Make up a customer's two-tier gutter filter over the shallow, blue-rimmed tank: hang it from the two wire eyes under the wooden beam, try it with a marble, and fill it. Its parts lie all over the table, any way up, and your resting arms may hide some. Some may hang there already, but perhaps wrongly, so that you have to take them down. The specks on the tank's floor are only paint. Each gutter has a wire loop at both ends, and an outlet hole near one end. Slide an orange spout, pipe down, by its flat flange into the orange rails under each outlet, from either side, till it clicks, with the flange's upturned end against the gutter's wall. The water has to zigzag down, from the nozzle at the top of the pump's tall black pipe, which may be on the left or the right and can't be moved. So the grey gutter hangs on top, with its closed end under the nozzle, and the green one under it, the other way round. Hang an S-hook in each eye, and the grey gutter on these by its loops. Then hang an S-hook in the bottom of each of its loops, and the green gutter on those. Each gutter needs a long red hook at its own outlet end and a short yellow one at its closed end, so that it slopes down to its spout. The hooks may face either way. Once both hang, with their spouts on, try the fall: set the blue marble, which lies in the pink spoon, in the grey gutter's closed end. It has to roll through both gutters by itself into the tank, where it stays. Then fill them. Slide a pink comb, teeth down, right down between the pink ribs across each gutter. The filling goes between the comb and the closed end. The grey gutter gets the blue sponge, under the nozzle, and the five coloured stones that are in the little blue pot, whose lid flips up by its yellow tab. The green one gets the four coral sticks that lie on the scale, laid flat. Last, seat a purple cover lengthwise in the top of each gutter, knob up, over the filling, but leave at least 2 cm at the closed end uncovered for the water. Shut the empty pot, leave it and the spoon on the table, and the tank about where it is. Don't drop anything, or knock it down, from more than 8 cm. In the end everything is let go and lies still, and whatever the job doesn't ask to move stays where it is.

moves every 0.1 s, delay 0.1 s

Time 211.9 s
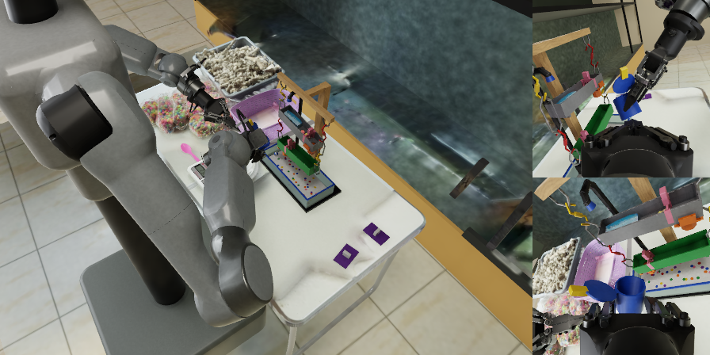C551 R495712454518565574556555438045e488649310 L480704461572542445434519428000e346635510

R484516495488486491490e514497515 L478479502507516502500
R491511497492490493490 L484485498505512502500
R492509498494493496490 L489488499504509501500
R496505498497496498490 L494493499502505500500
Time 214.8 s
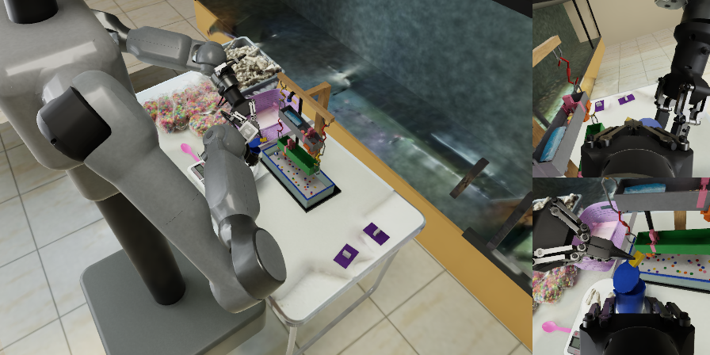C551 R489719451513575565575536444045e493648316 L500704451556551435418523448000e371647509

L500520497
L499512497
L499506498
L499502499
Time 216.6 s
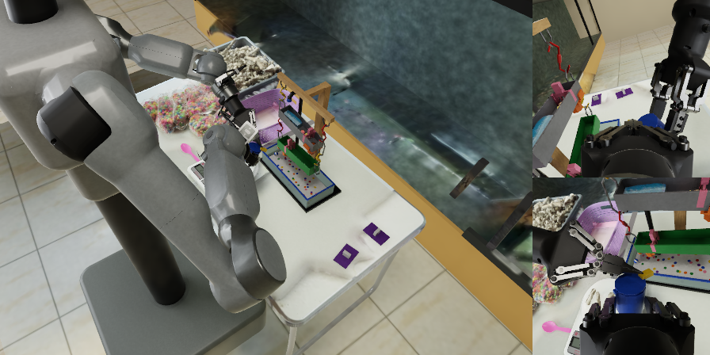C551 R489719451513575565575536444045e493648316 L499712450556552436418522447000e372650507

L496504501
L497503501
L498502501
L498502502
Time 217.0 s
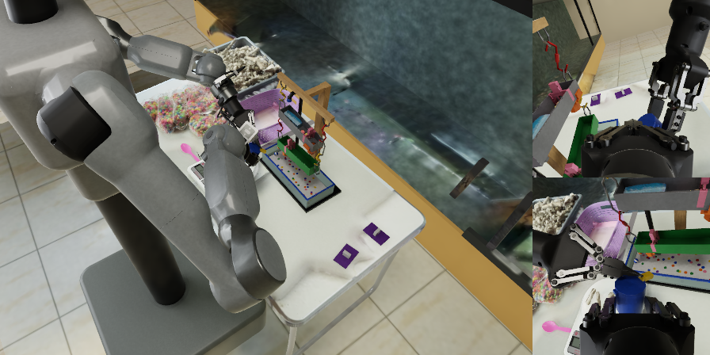C551 R489719451512575565575536444045e493648316 L498712450556552435418522447000e371650507

L498502502
L498502502
L498502502
L498502502
L499502501
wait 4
L500496504
L501491507
L498485513
L497478515
R504509495501500496490 L495478516
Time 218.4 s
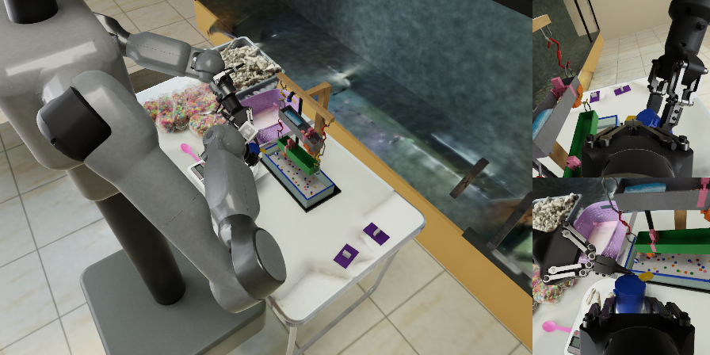C551 R489719451512575565575536444045e493648315 L496711453555554436418521447000e370648508

R507518490502499492490 L494480514
R507538476502498488490 L495483509
R511548469504498484490 L497486507
R510558461503497483490 L500489502
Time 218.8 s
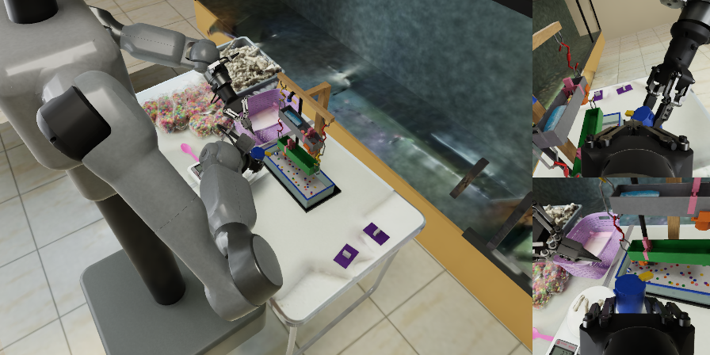C551 R494724448523567571580528447045e490648312 L493706459555554436418521447000e366644510

R510561460503497483490 L502492500
R510558462503498483490 L503493498
R509555465503498484490 L503493498
R502547477501498490490e490514509 L503493498
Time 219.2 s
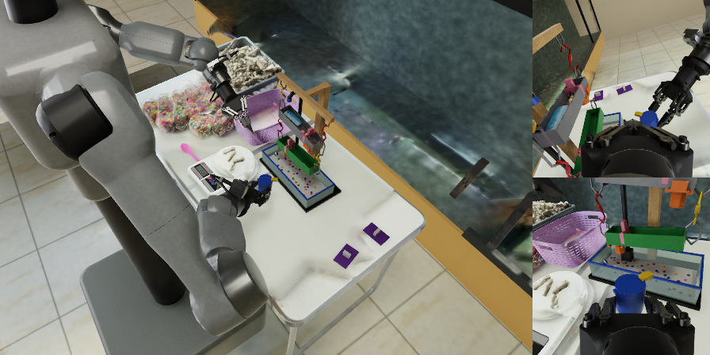C551 R501743436537552577587510451045e485649308 L492706459555553436418521447000e365643511

R500543484499499495490e493514512 L502495498
R499530496 L502496499
R499525499 L502496499
R497518500 L502496499
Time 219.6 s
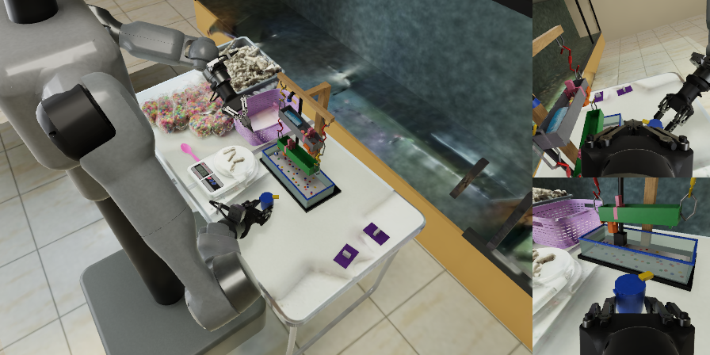C551 R503757431540549577588503452045e482654311 L492705459555553436418521447000e365643511

R496515499 L502496499
R496509499 L502496499
R496505499 L502497500
R497503499 L501498500
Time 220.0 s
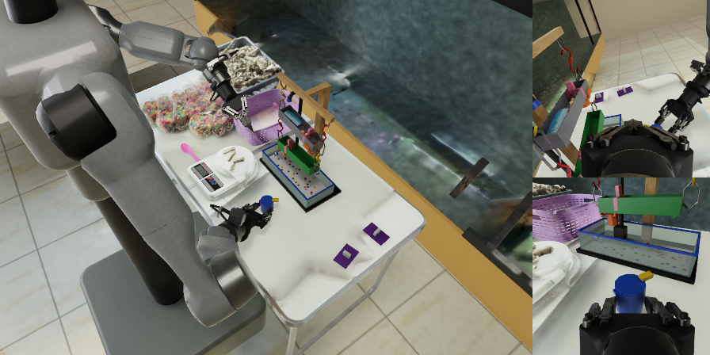C551 R503761431540549577588503452045e481657313 L493705459555553436418522447000e365643511

R497503499
R498502499
R498502499
R498502499
R498502499
R498502499
R498501499
R498501499
R498501499
R498501499
R499501499
R499501499
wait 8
R500501499500500500514
R500501499500500500512
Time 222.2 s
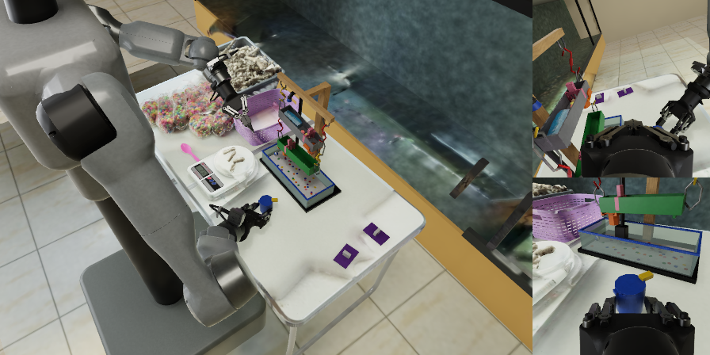C551 R502761431540549578588503453045e480657313 L493704459556553436418522447000e365643511

R500501499500500500511
R503497502
R504496503
R504497503
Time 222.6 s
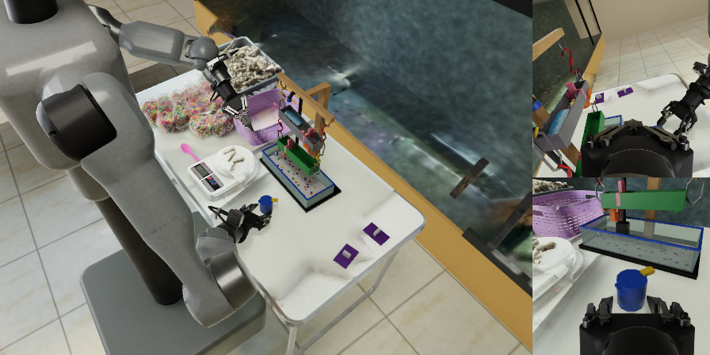C551 R501763430539550577588503453056e480657313 L493704459556553436418522447000e365643511

R504497502
R503498502
R503497502
R503498502
R503498502
R503498502
R502497502
R502497502
R502498502
R502498502
R502498502
R502498501
R502498501
R502498501
R502498502
R502498502
R501499501
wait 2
R498495495 L496509506504501504540
R494491489 L491517512507501507540
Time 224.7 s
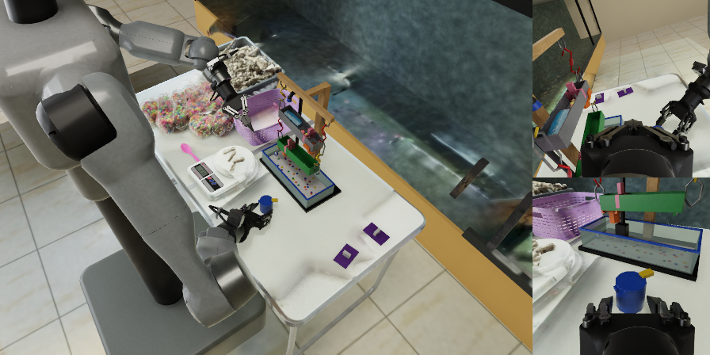C551 R501762431540549578588503453056e480656313 L492705459555554436418521447004e365643511

R490490482 L484530520512501512540
R488491479 L478541527516501516536
R489492482 L477544530518502518523
R491494485 L476545530518502518513
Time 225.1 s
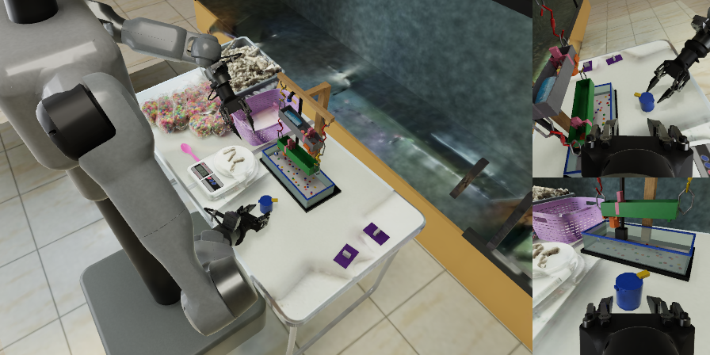C551 R499757425540549578588503452056e481653308 L486718468542574447414516452055e368641513

R495497491 L478543527517501517500
R497500495 L477543527516501518500
R498501498 L481536523514501515500e521507496
R498501499 L485530520512501512500e518508495
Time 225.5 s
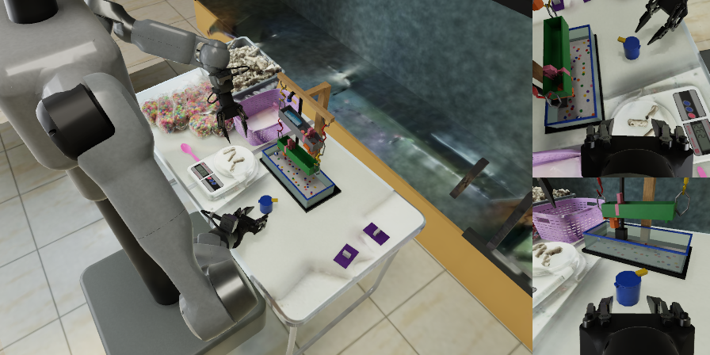C551 R497756423540549578588503452056e481651306 L476735480521592467410505456062e376640514

R498501499 L488522512508501509500
R498501499 L491517508506501507500
R498501499 L496509505503500503500
R498501499 L498504501
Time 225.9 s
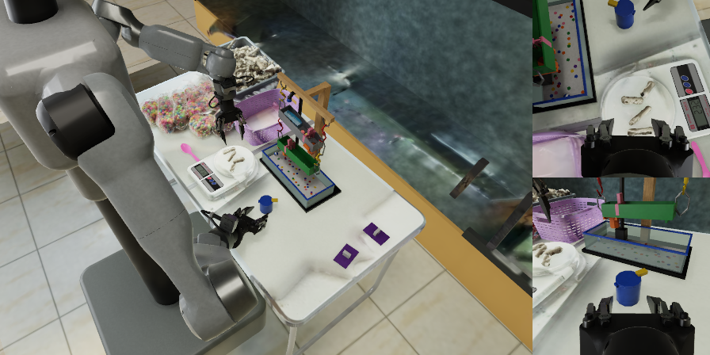C551 R497756423540549578588503452056e481651306 L472742486510597478409500458062e381642513

L499502500
L498502500
L498502500
L498502500
L498502500
L498502500
L499502500
hold
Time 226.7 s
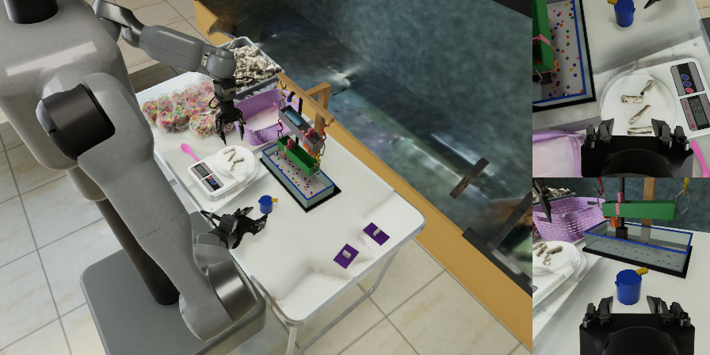C551 R497756422540549577588503453056e481651306 L472743486510597478409500458062e381642513

hold
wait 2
L503506492500502501500
L506513484500504501500
L508519478500505500500
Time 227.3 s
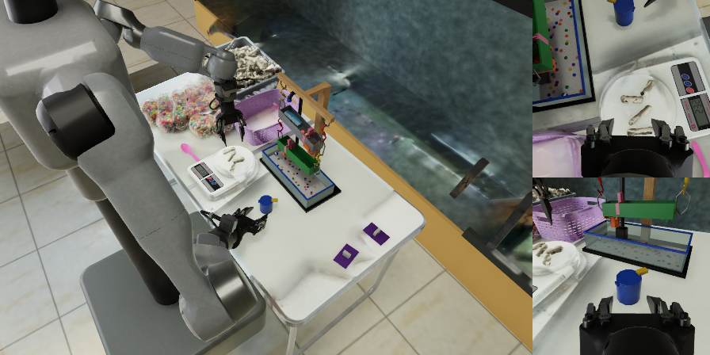C551 R497756422540549577588503453056e481651306 L473745484509597478409499459062e383643512

L509522480500504500500
L504524485
L503522491
L500517497
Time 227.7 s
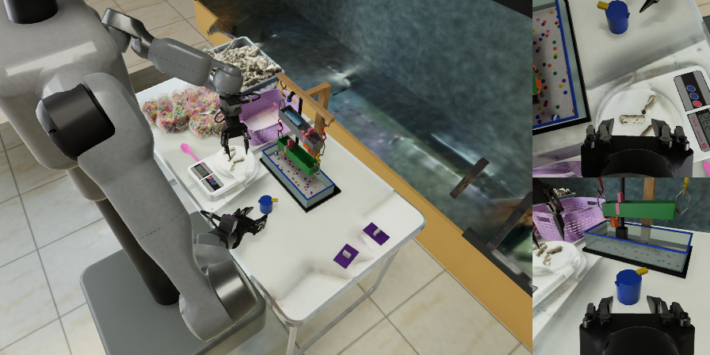C551 R497756422540549577588503453056e481651306 L476753477508597477407499463062e388648508

L500513498
L500507499500501500494
L500503499500501500494
L500500500501500500488
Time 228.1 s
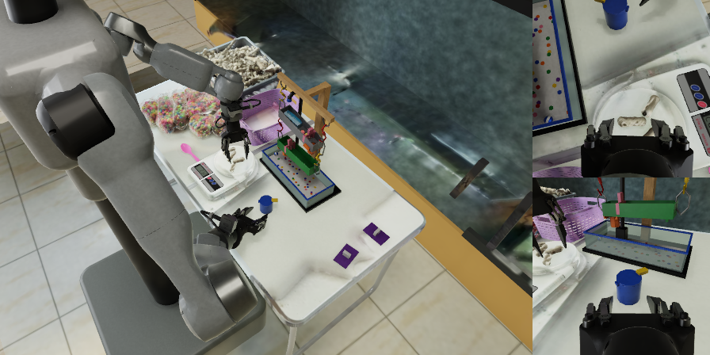C551 R497756422540549577588503453056e481651306 L476757476508597477407499463060e389649506

L500500500501500500488
L501500499500501500488
L501500499500501500488
L500500499500500500488
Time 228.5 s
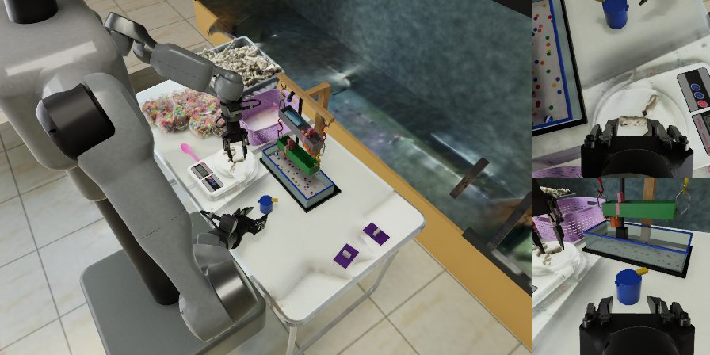C551 R497756422540549577588503453056e481651306 L476757476508597477407499464047e390649506

L500500499500500500494
L500500499500500500494
L500500499500500500494
L500499499500500500504
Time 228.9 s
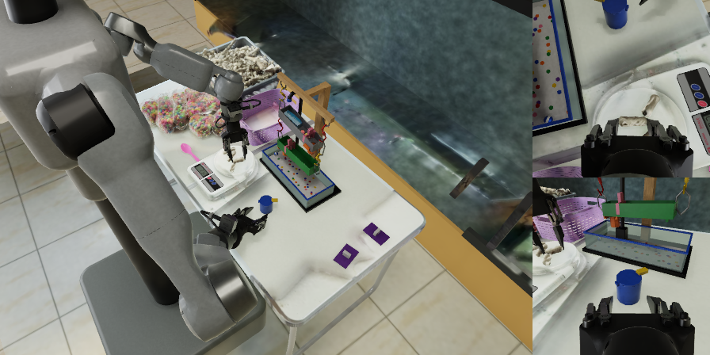C551 R497756422540549577588503453056e481651306 L476757476508597477407499464046e389649506

L500499499
L500500499
L501489500
L501478500
L505463501500498498500
L509454500500496496500
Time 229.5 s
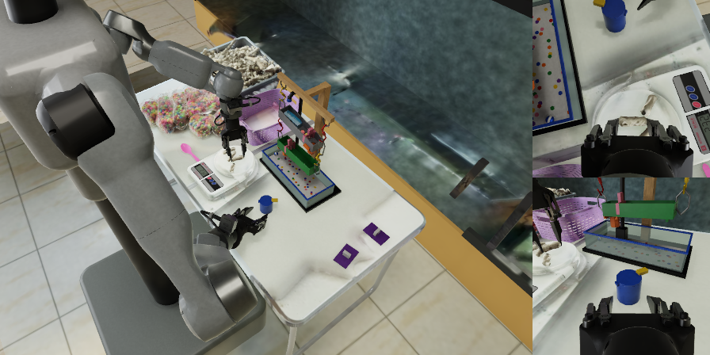C551 R497756422540549577588503453056e481651306 L475752476507597477407498463046e388648508

L517448497498489492500
L524446495496483489500
L528461494494478486500
L531477492493475485500e471525480
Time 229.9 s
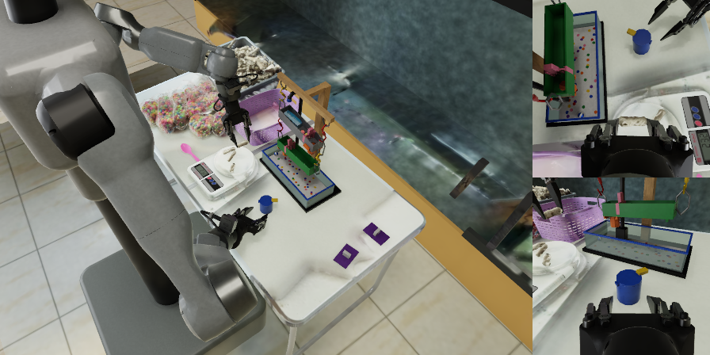C551 R497756422540549577588503453056e481651306 L483733476523595477417507445046e381646510

L528488491493473486500e473534469
L530488490493473485500
L530487490493473485500
L528489491493472486500e493579352
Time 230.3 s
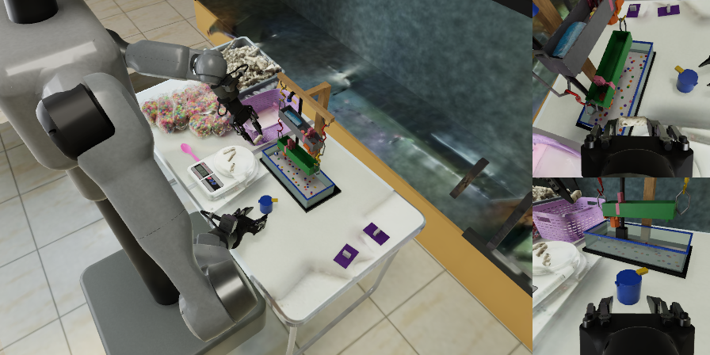C551 R497756422540549577588503453056e481651306 L497727474551584484445517418046e371659494

L529489490490469486500e504557356
L529488494490467485500e509527388
L526490498492470486500
L528489494492473486500
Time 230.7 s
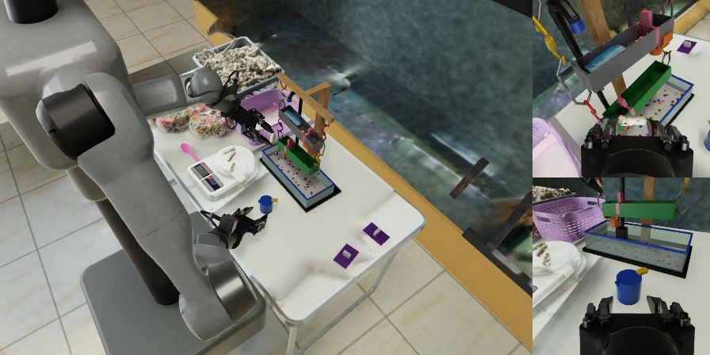C551 R497756422540549577588503453056e481651306 L510723472571571502487516402046e371679448

L529490494492473486500
L528493494493473486500e503500498
L527498491495475487500e508501511
L528502491495476488500
